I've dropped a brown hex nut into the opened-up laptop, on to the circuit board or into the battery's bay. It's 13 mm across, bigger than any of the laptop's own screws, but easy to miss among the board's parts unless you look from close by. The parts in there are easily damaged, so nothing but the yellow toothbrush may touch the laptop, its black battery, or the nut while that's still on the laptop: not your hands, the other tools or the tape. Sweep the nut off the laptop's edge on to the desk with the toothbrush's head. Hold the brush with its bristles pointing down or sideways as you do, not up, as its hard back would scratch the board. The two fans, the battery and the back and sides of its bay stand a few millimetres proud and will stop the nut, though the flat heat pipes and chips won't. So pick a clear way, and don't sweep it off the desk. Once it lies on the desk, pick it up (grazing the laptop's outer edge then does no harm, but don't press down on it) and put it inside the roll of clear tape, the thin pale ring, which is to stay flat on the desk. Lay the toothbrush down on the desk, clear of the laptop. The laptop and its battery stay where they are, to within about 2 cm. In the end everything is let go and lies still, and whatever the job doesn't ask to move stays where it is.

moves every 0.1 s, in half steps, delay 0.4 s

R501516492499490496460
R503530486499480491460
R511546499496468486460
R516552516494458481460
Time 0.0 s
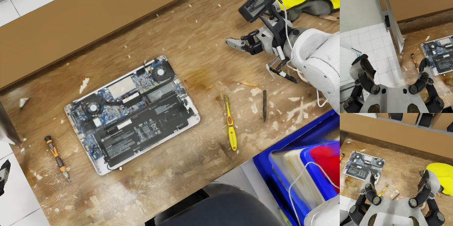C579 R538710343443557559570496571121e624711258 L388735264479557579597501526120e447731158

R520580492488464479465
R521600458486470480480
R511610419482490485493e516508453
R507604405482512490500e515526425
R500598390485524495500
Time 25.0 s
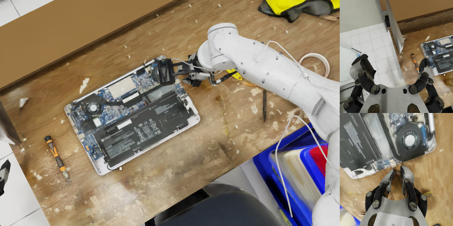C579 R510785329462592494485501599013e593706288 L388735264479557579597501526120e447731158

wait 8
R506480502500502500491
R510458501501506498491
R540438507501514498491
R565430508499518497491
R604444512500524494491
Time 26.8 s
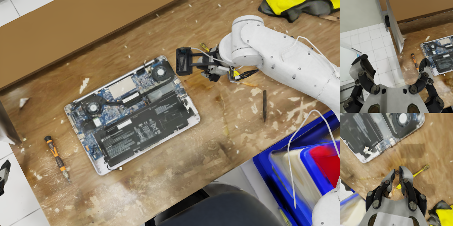C579 R526771330465594498502502600010e608698285 L388735264479557579597501526120e447731158

R637502507498528493491
R637504509498528493491
R637510507498528493491
R641514508499530491491
R629520506497528490491
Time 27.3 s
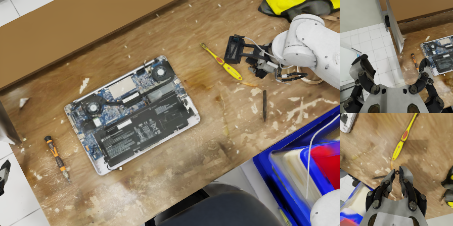C579 R559768332470595506527503596010e627684275 L388735264479557579597501526120e447731158

R617522504498526493491
R590526503498520495491
R576528501498518495491
R542526502499512497491
R525526500499508497491
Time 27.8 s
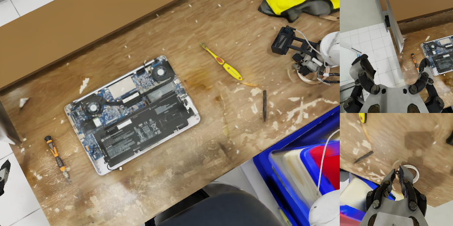C579 R591771335478597511550502587010e635672267 L388735264479557579597501526120e447731158

R506516500
R501508498
hold
hold
R498508499
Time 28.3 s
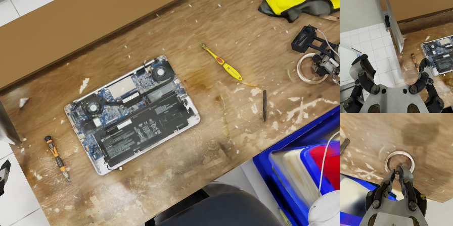C579 R604777335482598512560501580010e635672267 L388735264479557579597501526120e447731158

R497516497
R497522497
R499522497
R499516497
R501514498
R500514500
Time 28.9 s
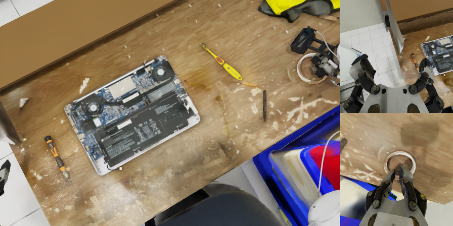C579 R604779335482598512560501580010e635673267 L388735264479557579597501526120e447731158

R500514500
R498512499
R498512499
R498508499
hold
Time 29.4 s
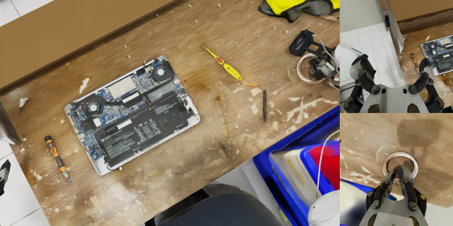C579 R604783335482598512560501580010e634675268 L388735264479557579597501526120e447731158

hold
hold
R500500500500500500514
R500500500500500500511
R500500500500500500508
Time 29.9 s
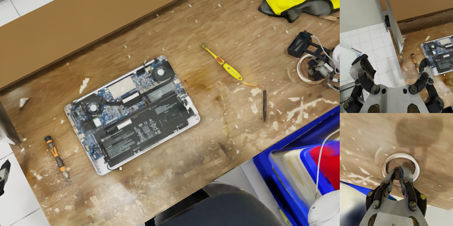C579 R604785335482598512560501580010e634676268 L388735264479557579597501526120e447731158

hold
hold
hold
hold
hold
R500492500
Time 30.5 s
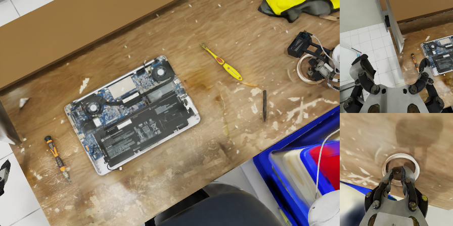C579 R604785335482598512560501580020e634676268 L388735264479557579597501526120e447731158

R500484500
R502464501
R501448504
R498432506
R497424503
R499434504
R501450504
R499474502
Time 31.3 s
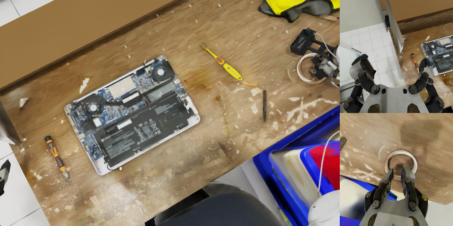C579 R604778334482598511560502580020e635672267 L388735264479557579597501526120e447731158

R499490502
hold
hold
hold
hold
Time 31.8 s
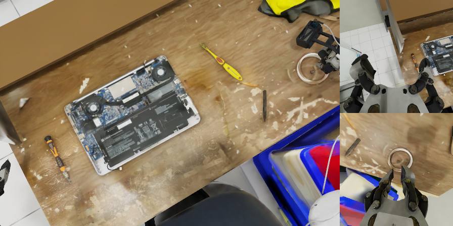C579 R604766335482598512560501580020e637666264 L388735264479557579597501526120e447731158

hold
hold
hold
hold
hold
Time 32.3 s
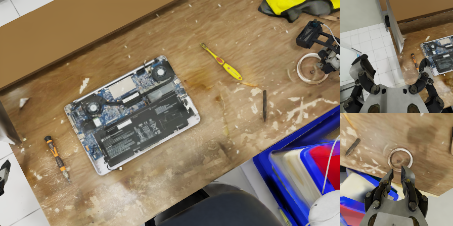C579 R604766335482598512560501580020e637666264 L388735264479557579597501526120e447731158

hold
hold
hold
hold
hold
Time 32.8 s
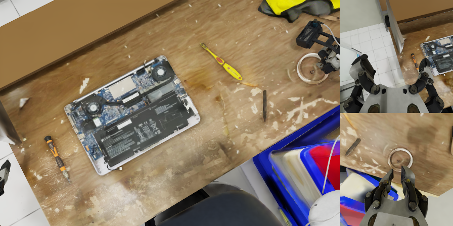C579 R604766335482598512560501580020e637666264 L388735264479557579597501526120e447731158

hold
hold
hold
hold
hold
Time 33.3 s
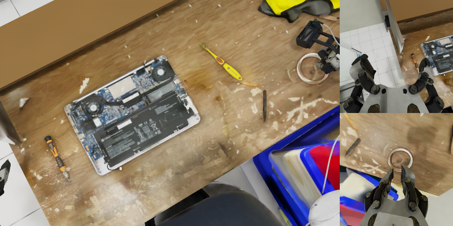C579 R604766335482598512560501580020e637666264 L388735264479557579597501526120e447731158

done
